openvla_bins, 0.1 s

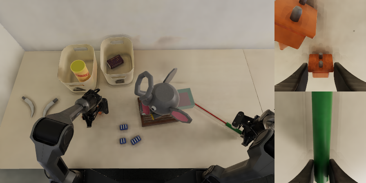R 526 210 869, 7 46 88, 60 -73 33, 18. L -259 122 913, -36 42 84, 15 91 -39, 33. Camera 915, -1 -42 -91

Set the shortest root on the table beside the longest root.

128 128 129 128 128 128 6 128 128 128 128 128 128 69
